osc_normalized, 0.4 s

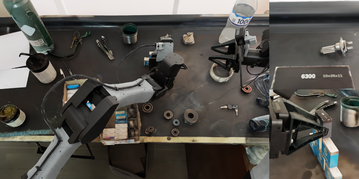R 453 -259 163, 30 94 -17, 95 -31 0, 48. L 516 -78 99, 97 1 -24, 1 -100 0, 35. Camera -3 0 708, 49 3 -87, 2 -100 -3

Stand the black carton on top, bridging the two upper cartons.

[0.000, 0.000, 0.000, 0.000, 0.000, 0.000, 0.03, -0.003, -0.001, 0.001, 0.000, 0.000, 0.000, 0.39]
